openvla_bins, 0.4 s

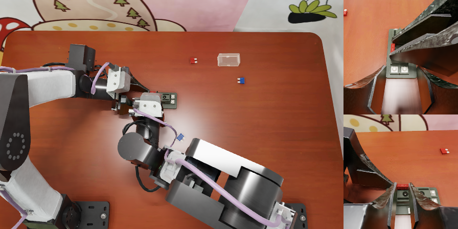R -52 -54 657, 5 -94 33, 100 5 -1, 18. L -76 -45 687, 97 9 23, -3 96 -27, 48. Camera 675, 0 -24 -97

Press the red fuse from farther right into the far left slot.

128 130 137 127 130 129 9 128 128 128 128 128 128 110
